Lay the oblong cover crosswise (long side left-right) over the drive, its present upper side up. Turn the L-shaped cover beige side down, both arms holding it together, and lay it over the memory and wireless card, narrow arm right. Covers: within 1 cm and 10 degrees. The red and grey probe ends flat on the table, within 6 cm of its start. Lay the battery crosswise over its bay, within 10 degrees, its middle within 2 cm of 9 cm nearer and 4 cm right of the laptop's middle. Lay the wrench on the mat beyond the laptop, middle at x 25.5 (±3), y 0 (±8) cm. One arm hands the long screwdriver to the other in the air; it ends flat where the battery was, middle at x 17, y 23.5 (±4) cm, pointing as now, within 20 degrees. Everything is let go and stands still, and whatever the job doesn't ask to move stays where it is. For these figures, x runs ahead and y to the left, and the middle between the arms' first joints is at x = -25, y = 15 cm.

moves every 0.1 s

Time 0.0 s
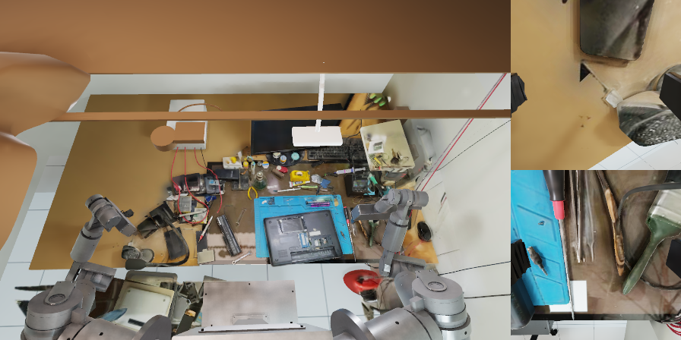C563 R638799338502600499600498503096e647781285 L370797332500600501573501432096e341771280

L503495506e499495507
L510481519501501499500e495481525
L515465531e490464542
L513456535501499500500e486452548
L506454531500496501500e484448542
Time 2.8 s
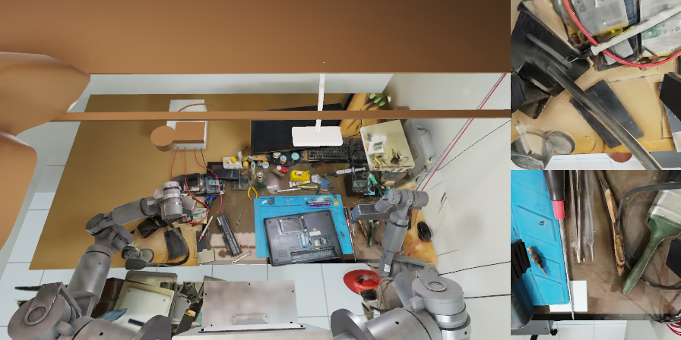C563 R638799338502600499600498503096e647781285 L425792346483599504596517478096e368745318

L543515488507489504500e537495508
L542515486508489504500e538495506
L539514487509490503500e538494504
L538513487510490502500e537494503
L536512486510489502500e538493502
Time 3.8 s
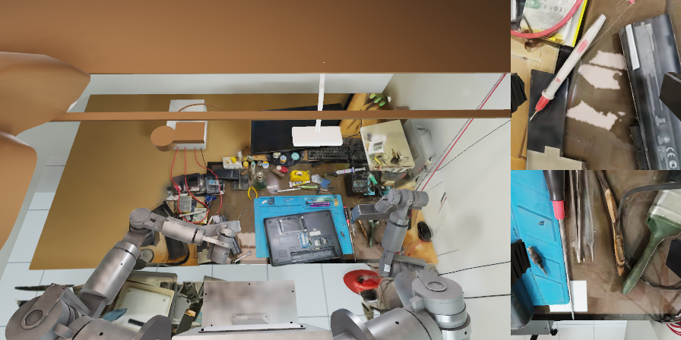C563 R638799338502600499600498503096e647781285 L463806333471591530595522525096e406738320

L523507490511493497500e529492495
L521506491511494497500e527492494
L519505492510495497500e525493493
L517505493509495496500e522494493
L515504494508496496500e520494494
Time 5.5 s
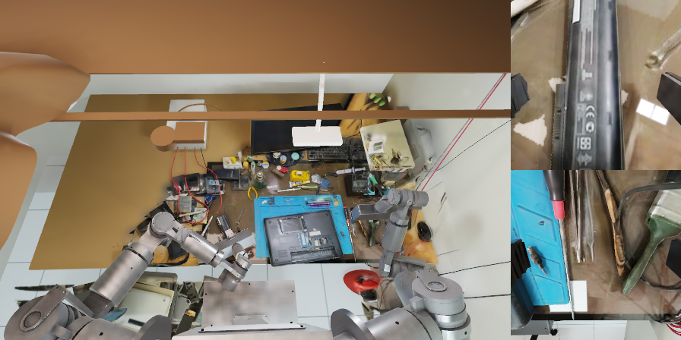C563 R638799338502600499600498503096e647781285 L480813327474581553589500545091e427733314

L501514499500500500486
L500508499500500500486
L500503499500500500486e497511496
L500502500500500500486e497512495
L499503499500500500486
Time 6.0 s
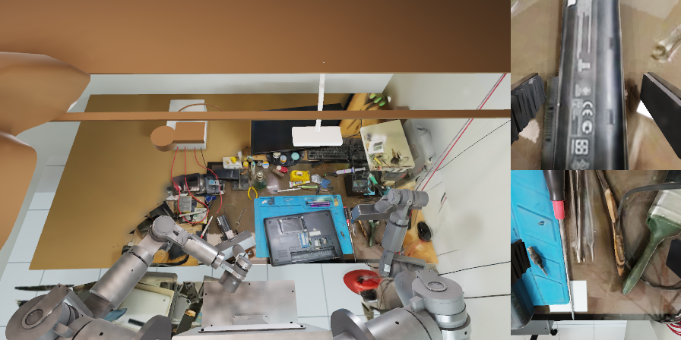C563 R638799338502600499600498503096e647781285 L481816326474581553590500545065e427737313

L500501500500500500486
L500500500500500501486
L500500500500500501486
L500500500500500500486
L500500500500500500486
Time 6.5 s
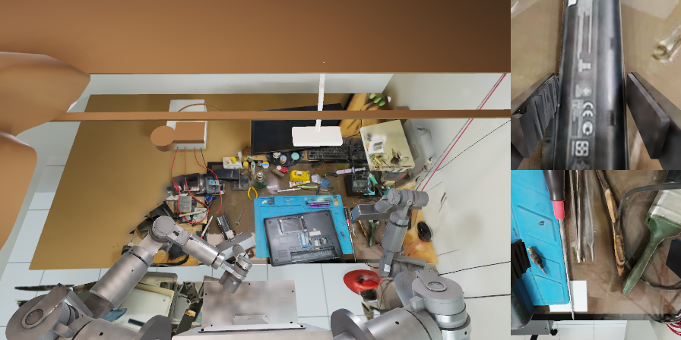C563 R638799338502600499600498503096e647781285 L481816326474581553589500545046e427737312

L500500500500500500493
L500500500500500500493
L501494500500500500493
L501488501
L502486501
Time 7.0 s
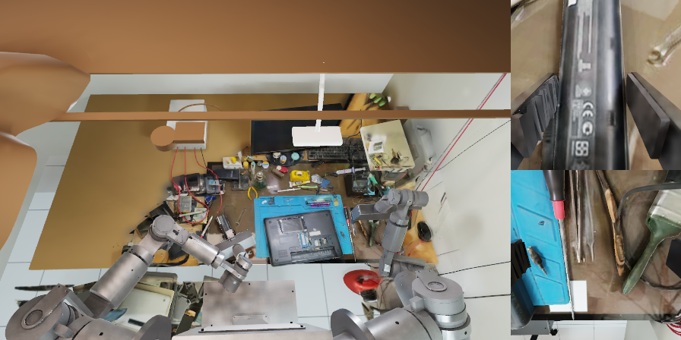C563 R638799338502600499600498503096e647781285 L481813327474581553589500545046e427736313

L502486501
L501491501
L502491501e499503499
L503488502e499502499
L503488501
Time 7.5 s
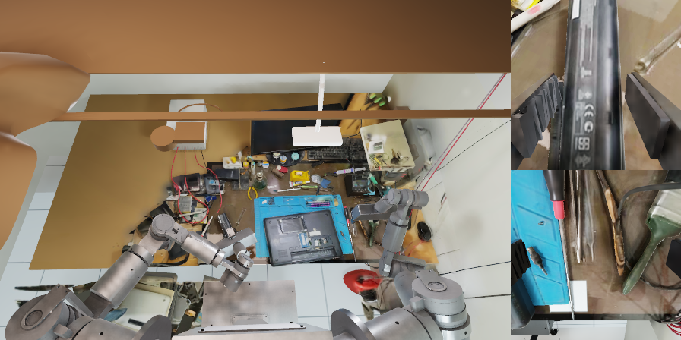C563 R638799338502600499600498503096e647781285 L482807327474581553589500545044e427735314

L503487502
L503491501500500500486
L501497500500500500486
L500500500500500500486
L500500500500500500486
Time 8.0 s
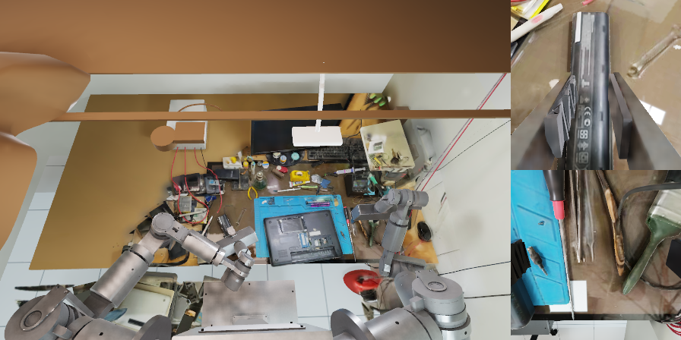C563 R638799338502600499600498503096e647781285 L483804328474581553589500545022e428733314

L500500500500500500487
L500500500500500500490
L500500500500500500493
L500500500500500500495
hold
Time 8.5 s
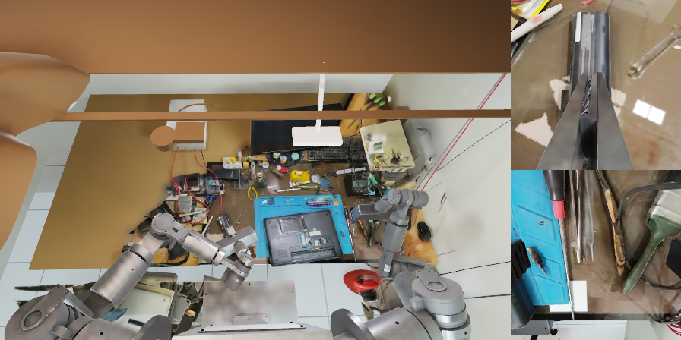C563 R638799338502600499600498503096e647781285 L482804328474581553589500545000e428733314

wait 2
L500502500500500500540
L499505500500500500540
L499505500500500500540
L499504500500500500536
L499504500500500500518
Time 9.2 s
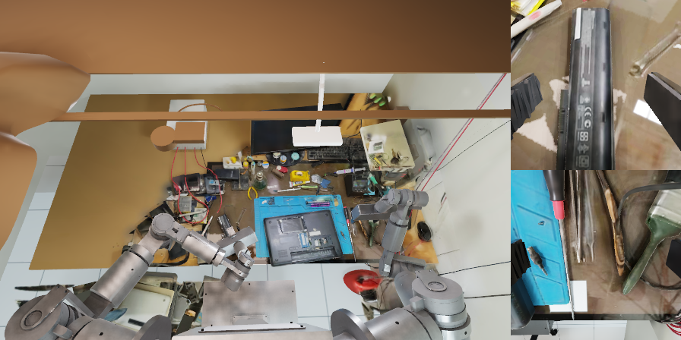C563 R638799338502600499600498503096e647781285 L482806328474581553589500545075e428734314

L499504500
L499504500
L499503500
L499502499
L500503499
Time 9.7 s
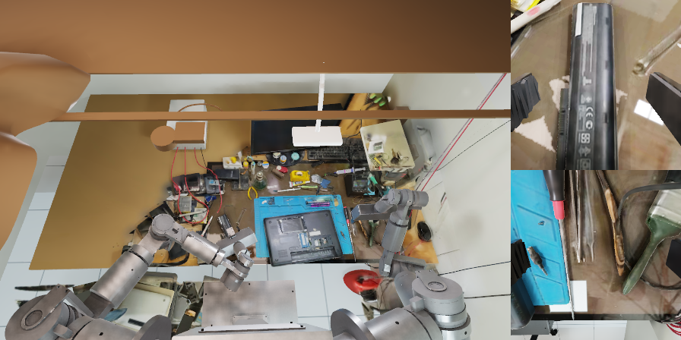C563 R638799338502600499600498503096e647781285 L482808327474581553589500545076e427735313

L500503500e497506498
L499502500e497507498
L499503499
L500503500
L500502500
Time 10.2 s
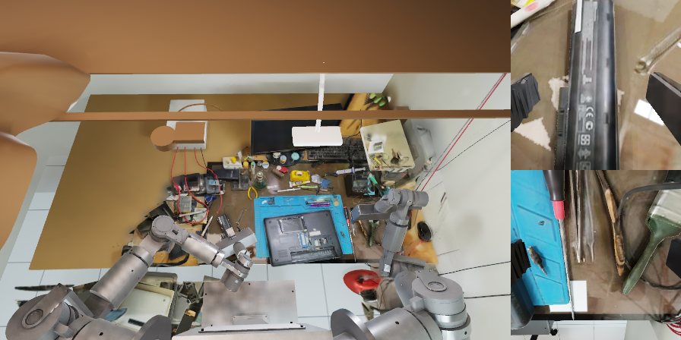C563 R638799338502600499600498503096e647781285 L482809327474581553589500545076e427737313

L499502500
L499502500500501500500
L500502500
L500502500
hold
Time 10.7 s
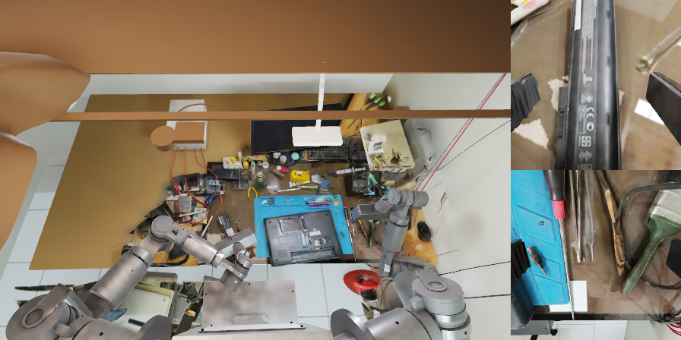C563 R638799338502600499600498503096e647781285 L481810327474581553590500544076e426737313

hold
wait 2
L500503500500500500493
L500506500500500500493
L500506500
L500505500
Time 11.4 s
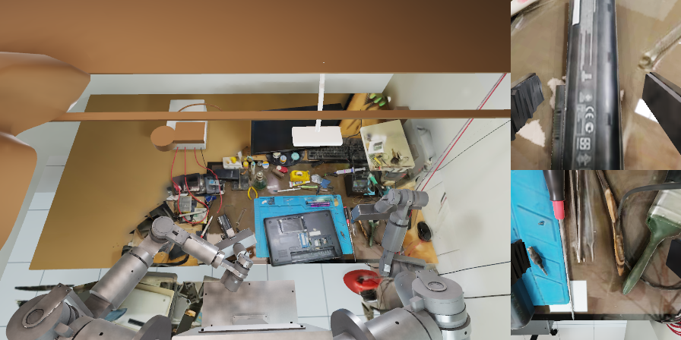C563 R638799338502600499600498503096e647781285 L482812327474581553590500544071e426738312

L500504500
L500504500
L500504500
L500503500
L500503500
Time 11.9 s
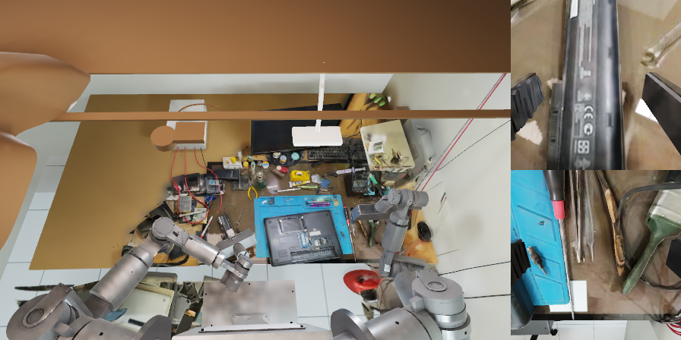C563 R638799338502600499600498503096e647781285 L482814328474581553590500544071e426739312

L500503500
L500502500
L500502500
L500502500
L500502499
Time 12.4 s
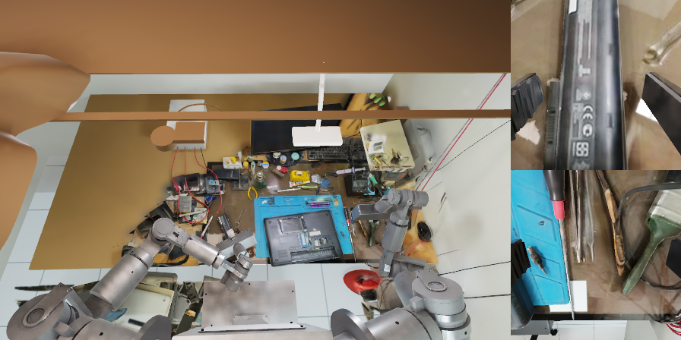C563 R638799338502600499600498503096e647781285 L482815327474581553590500544071e426740311

L500503499
L500503500
hold
L500502500
L500503500
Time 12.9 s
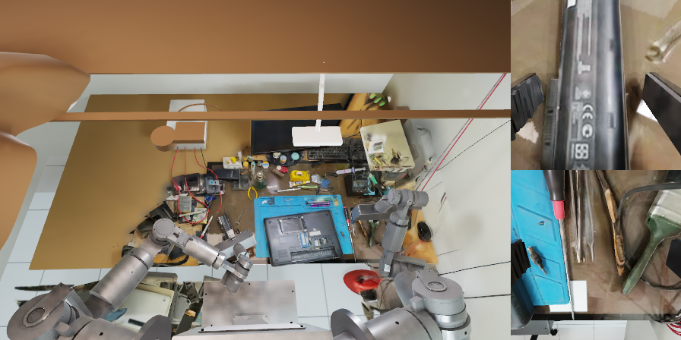C563 R638799338502600499600498503096e647781285 L482817327474581553590500544071e427740311

L500502500
L500501500500499500491
L500500500500499500491e498504498
L500500500500500500482
L500501499500500500482
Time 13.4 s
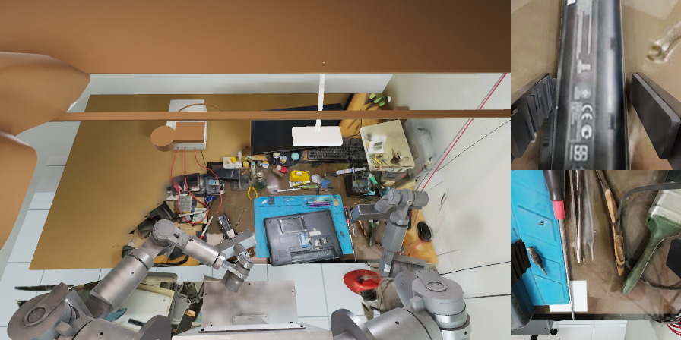C563 R638799338502600499600498503096e647781285 L482817327474581553590500545053e426741310

L500500500500500500482
L500500500500500500482
L500500500500500500482
L500500500500500500491
L500500500500500500491
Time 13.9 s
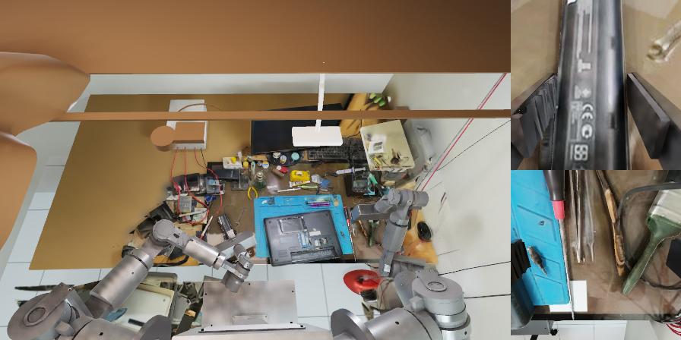C563 R638799338502600499600498503096e647781285 L482817327474581553590500545046e426741310

L500500500500500500491
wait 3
L500494500
L501488501
L502486501
L502486501
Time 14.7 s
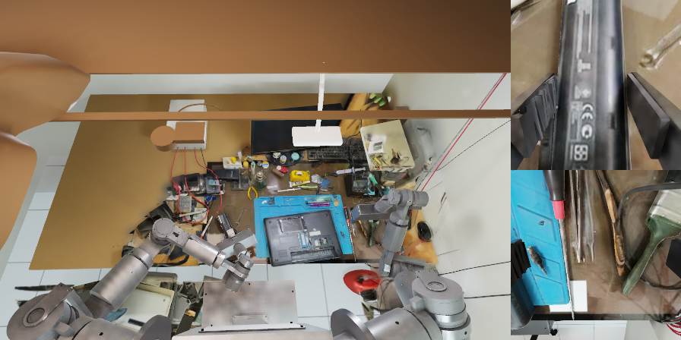C563 R638799338502600499600498503096e647781285 L482813328473581553589500545046e427740311

L501490501
L502490501
L503487502
L503487502
L503487502
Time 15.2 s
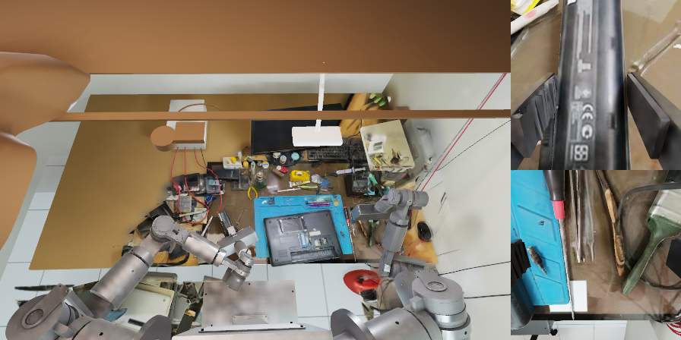C563 R638799338502600499600498503096e647781285 L483806328473581553589500545046e427736313

L503489501
L502495500
hold
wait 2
L504499500499502500490e500497502
L516498498496508500490e505488503
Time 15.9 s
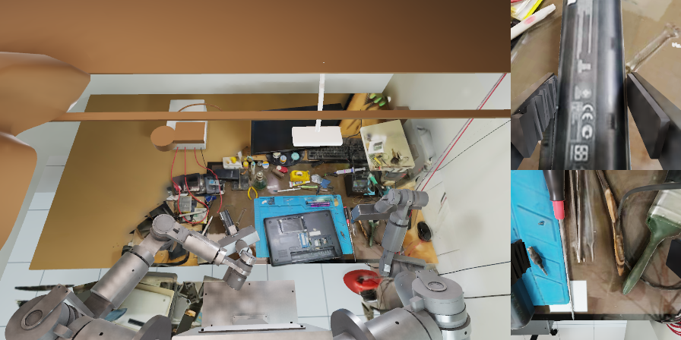C563 R638799338502600499600498503096e647781285 L486804328476582552591501541046e429733313

L531495496493516500490e510477505
L542491493492522499490e514468506
L549488489491525499490e517461505
L552484487492528500490e519456502
L552480485493530499490e518454500
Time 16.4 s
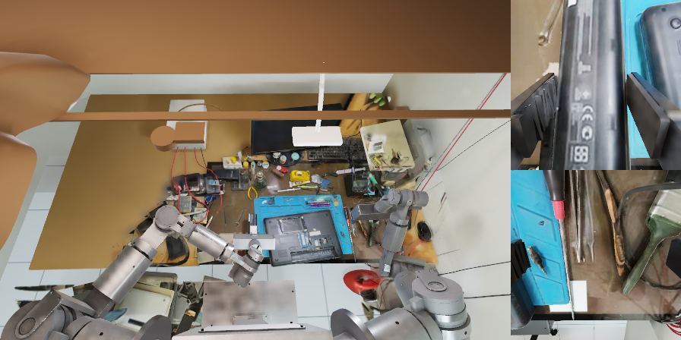C563 R638799338502600499600498503096e647781285 L511798322500590543600503494046e437714315

L548479484495528498490e516455498
L542480484497525498490e515459495
L536482485498522498490e512464494
L525486489499516499490e509474495
L514491494499509499490e505485497
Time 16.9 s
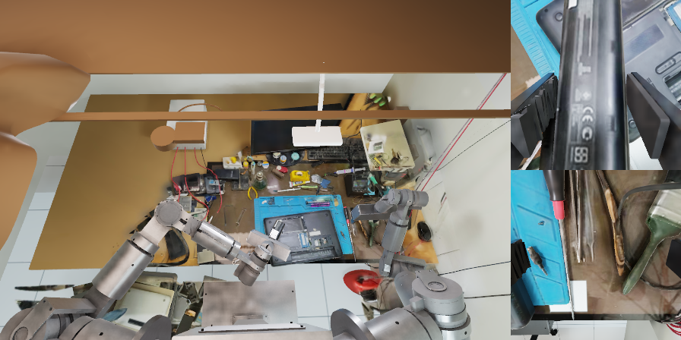C563 R638799338502600499600498503096e647781285 L531790314519592533589498455046e443696314

L505497499500503500490e501494499
hold
hold
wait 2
L503501499500501499490e500501500
L510505497499505499490e502504499
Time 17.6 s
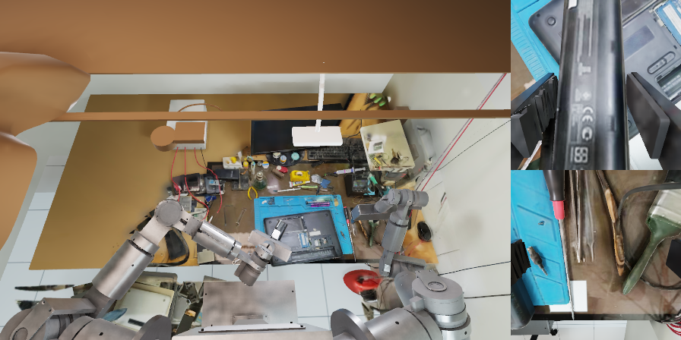C563 R638799338502600499600498503096e647781285 L533790314521592532587497451046e444695313

L519510495499510498490e504508496
L528513492500514496490e506511494
L534515490500518496490e508514492
L538515489501520495490e509516491
L541514488502521494490e510517490
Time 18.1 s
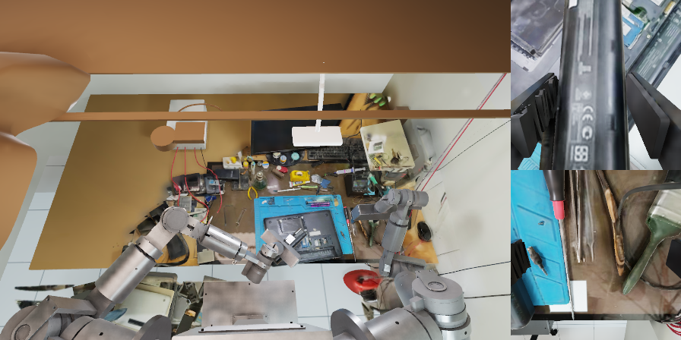C563 R638799338502600499600498503096e647781285 L551797310538589523566491425046e448702309

L542513487504523493490e510518489
L540511486505523492490e509517489
L538508486506522492490e508517488
L534505487507520492490e508516489
L529504488507517492490e507513490
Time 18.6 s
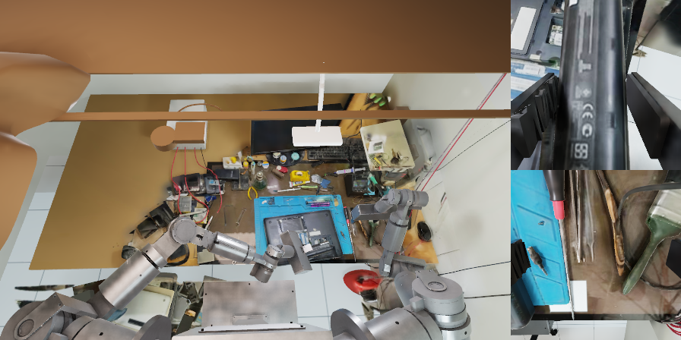C563 R638799338502600499600498503096e647781285 L573801303559580513527495404046e453711303

L524502490507514493490e506511491
L517501493505511496490e504508493
L509500495503506498490e503504496
L503500498e501501499
hold
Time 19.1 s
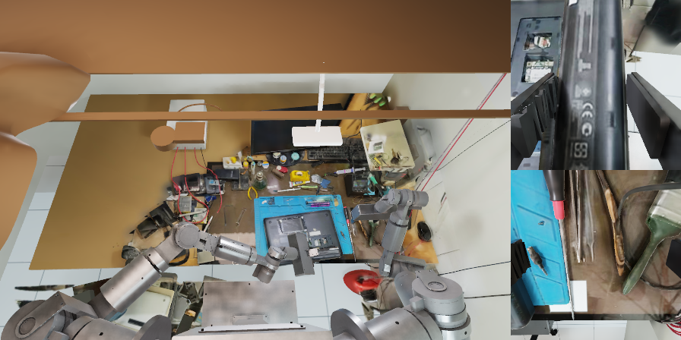C563 R638799338502600499600498503096e647781285 L579801300565575510514501401046e455714301

hold
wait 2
L501506500
L501511500499499500490
L501512500
L501509500e497517496
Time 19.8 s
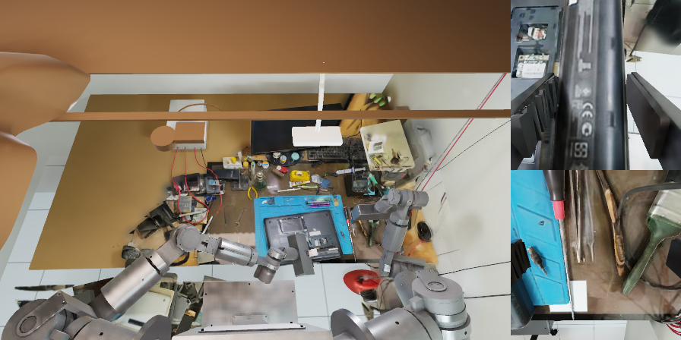C563 R638799338502600499600498503096e647781285 L580805300565575510515500401046e455717299

L500505500e495516498
L500504499
L500502499
hold
L500500500500499500514
